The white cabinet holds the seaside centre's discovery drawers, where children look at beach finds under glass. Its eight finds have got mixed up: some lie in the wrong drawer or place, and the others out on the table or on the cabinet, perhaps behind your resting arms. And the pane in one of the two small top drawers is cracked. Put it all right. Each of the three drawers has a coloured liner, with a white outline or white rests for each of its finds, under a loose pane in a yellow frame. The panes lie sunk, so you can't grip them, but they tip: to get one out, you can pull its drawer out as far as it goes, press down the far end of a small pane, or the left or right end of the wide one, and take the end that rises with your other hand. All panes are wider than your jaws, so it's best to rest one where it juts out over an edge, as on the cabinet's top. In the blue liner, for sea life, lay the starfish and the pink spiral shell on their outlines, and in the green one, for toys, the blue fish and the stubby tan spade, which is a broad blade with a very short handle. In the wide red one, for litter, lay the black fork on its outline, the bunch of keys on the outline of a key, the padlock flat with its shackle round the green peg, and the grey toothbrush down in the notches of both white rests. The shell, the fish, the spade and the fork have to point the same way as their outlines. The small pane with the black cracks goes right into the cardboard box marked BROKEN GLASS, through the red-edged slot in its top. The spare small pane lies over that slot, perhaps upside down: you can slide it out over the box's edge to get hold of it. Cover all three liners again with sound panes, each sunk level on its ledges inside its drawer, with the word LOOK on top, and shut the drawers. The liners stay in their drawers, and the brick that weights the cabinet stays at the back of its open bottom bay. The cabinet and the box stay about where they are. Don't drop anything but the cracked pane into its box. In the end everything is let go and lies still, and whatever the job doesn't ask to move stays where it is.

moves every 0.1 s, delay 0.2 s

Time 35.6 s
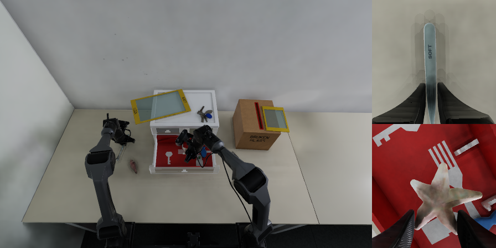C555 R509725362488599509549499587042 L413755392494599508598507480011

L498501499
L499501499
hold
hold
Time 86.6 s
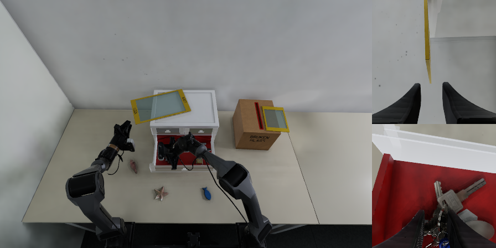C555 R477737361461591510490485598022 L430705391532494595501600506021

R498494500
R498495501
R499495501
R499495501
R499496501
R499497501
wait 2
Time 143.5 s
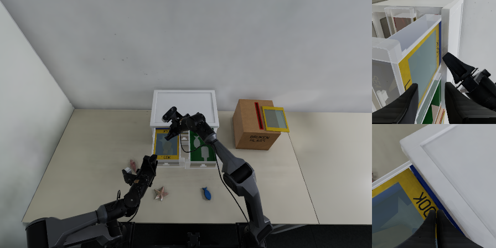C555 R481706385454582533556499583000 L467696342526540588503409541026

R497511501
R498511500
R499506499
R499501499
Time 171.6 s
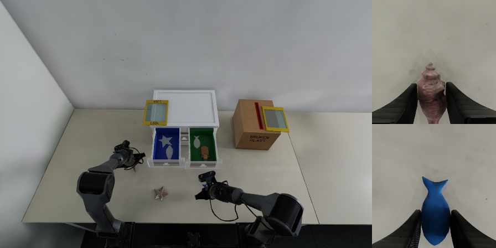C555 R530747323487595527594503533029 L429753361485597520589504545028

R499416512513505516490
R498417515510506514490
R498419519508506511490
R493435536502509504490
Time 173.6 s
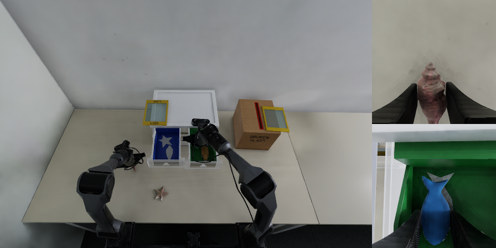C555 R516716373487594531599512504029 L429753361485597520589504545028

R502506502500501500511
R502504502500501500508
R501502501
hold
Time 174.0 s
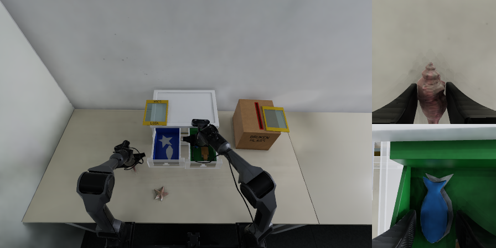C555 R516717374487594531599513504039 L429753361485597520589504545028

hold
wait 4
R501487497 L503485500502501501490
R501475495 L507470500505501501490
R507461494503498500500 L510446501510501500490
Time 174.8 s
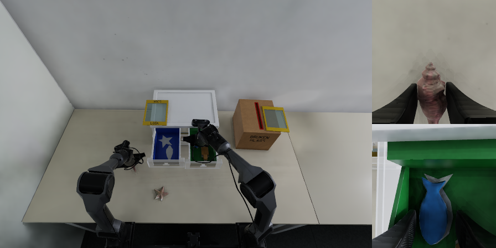C555 R516718374487594531599513503039 L429752361485597520589504545028

R512450494505497500500 L513429501514501499490
R534458496513492498500 L514419501517502499490
R554470498520487494500 L514416500517501498490
R571482500526484489500 L518418499516502497490
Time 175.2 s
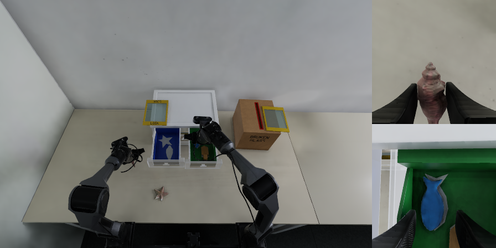C555 R520706372486593535599512506039 L432730362486593535589497545028

R577487502530483486500 L522420498515503497490
R578486503533484482495 L542438498508508497490
R578485503534486479495 L559454498501513498490
R577483503533489475500 L574480497493518500490
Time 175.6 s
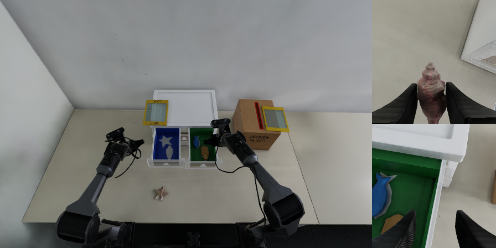C555 R546703372490581558597495524037 L439703362491585552591486540028

R578483502532492472500 L581500497488520503490
R578482501529495468500 L582515497486519505490
R578482501527497465500 L581518497487517506490
R578482501523500462495 L562524497490512505490
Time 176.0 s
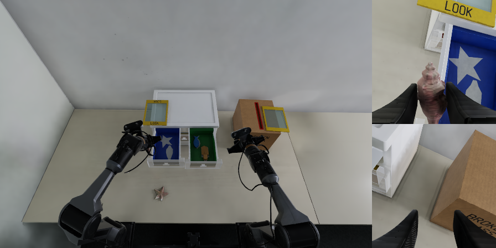C555 R574701372504559581588459525035 L464697362500589546597490520028

R578482500520502460495 L544530497492508504490
R578486502516504457495 L524539498494503504490
R579494505512506457500 L512544500495501503490
R575511513506504458500 L506538500497500502490
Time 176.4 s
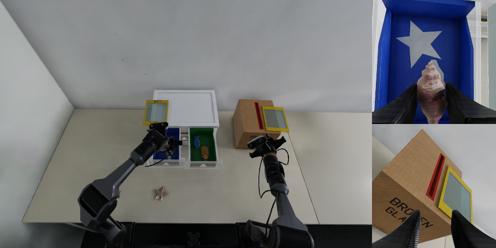C555 R601697372525533591561422511029 L481705361500593537599496510028

R569523519502502459500 L503530501
R556531524501499464500 L503519501
R545532527500497467500 L503511501
R531519522502497475500 L502509501
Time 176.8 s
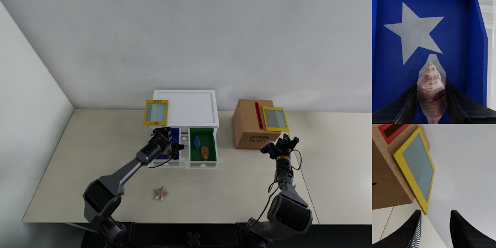C555 R625707376539517591523403509028 L482713360500594534599496510028

R521510517503498482500 L502508501
R511500510503498490500 L502508500500501502514
R505495506503499494500 L501508500500501502511
R502493504502500497500 L501507500500501501508
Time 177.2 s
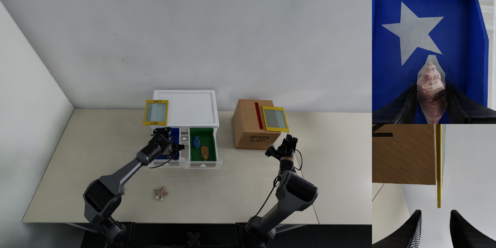C555 R633715382538509592501400510028 L482714361500594534599496510029

R502494503 L501505500
R501494503 L501502500
R501494503
R501496503
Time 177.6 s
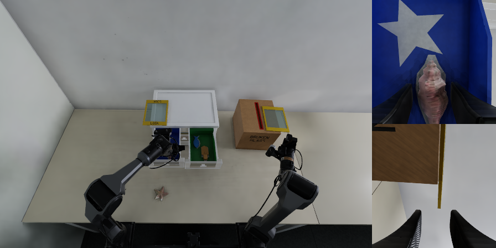C555 R633715382538508592499400509028 L482715361499594534600497510038

R500497502
R500498501
hold
hold
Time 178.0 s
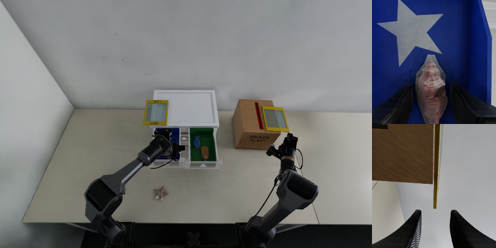C555 R634714382538507592498400508028 L482715361499594534600497510038

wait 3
L499486497
L499473495
L497457488503502498500
L495445481506504496500
L489452460509509493500
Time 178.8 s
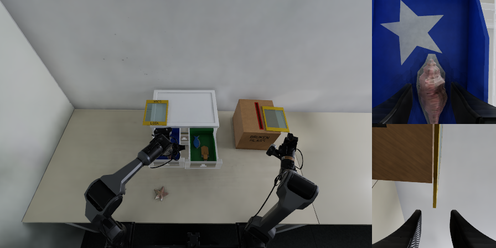C555 R634714382539507592499400508028 L482711360499594534600498510038

L484464441510514491500
L482498434507518494505
L484524436504519497505
L488550447498518502505
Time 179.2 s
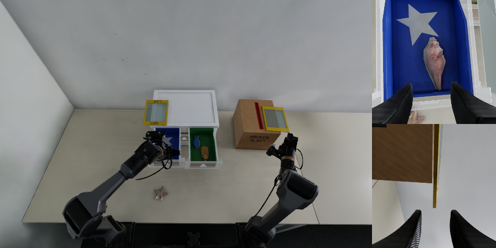C555 R634714382539507592499400508028 L476698344510590543599491496040

L490564456494516506500
L492572463491515509500
L492574465489515511500
L493570468488514511500
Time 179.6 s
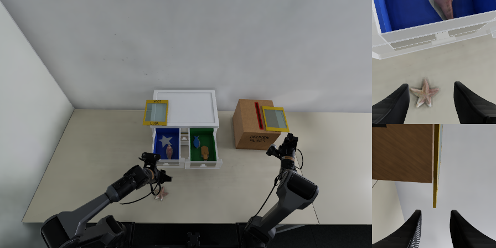C555 R634714382539507592499400508028 L471719327511593536597497477045

L494567470487513512500
L496550477489510509500
L498534484492507507500
L500517491496503503500
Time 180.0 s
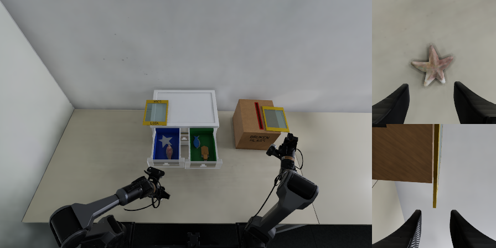C555 R634714382539507592499400508028 L468741317501598521592507462045

L501508495
L501503498
L500502498
L500502498
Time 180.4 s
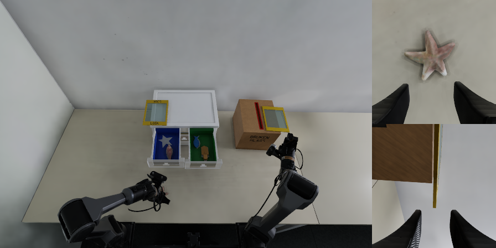C555 R634714382539507592499400508028 L468745315500598519591508459045

L500501498
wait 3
L501512501
L503522502
L504532504500498500500
L505535507
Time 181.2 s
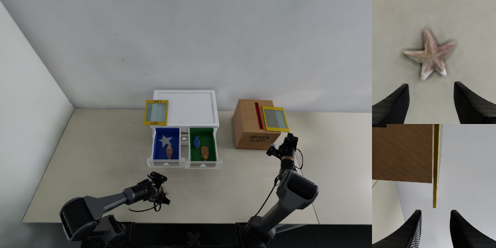C555 R634714382539507592499400508028 L468749315499599517591508460045

L504529507501499499500
L503522506
L501511505
L500505504
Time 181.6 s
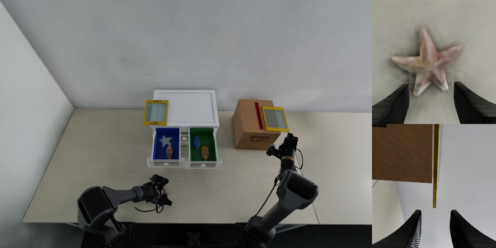C555 R634714382539507592499400508028 L470759315499599516592508462045

L499501503
L498500503
L498500503
L498500503
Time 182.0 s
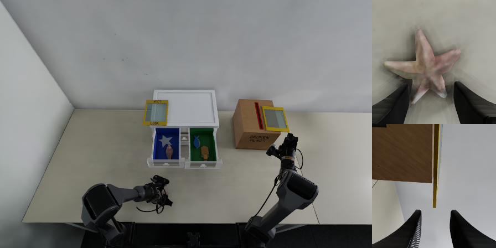C555 R634714382539507592499400508028 L470761316499599517592507461045

L498500502
hold
hold
hold
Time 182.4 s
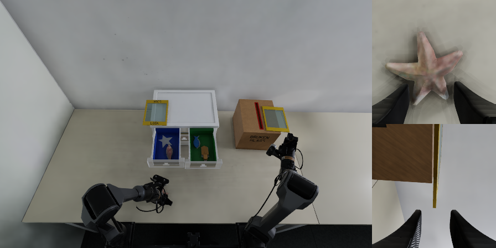C555 R634714382539507592499400508028 L470761316499598517592507461045

hold
L499500500500500500460
L500500500500500500460
L500500499500500501465
L500500499500500501465
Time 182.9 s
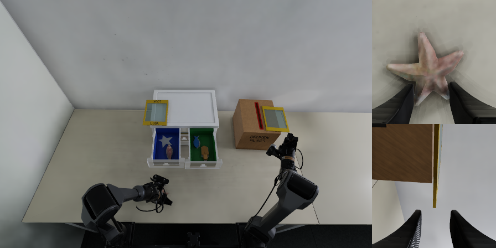C555 R634714382539507592499400508028 L470761317500598518592507462035

L500500499500500500465
L500492499
L500484499
L501480499
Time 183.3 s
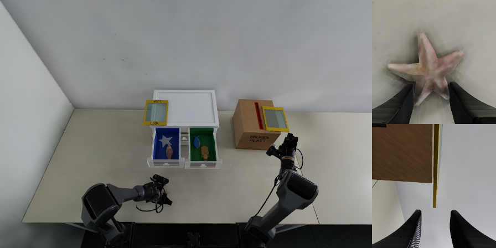C555 R634714382539507592499400508028 L470760317499598518592508462035

L503479501
L505484503
L506489503
L506492503
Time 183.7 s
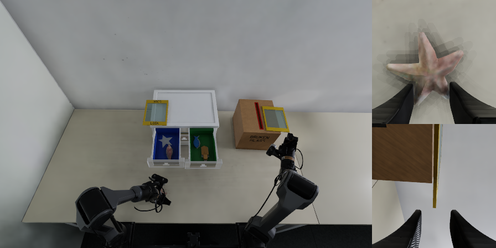C555 R634714382539507592499400508028 L468756316497599516592509461035

L506493503
L507494503
L507494503
L505495503
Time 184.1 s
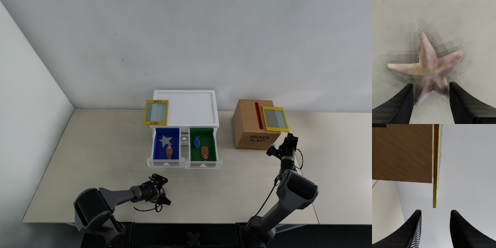C555 R634714382539507592499400508028 L468756316498599517592509461035

L503497502
L502498501
hold
hold
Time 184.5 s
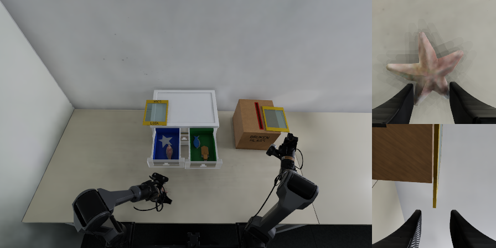C555 R634714382539507592499400508028 L470754317500598518592507462035

hold
hold
hold
hold
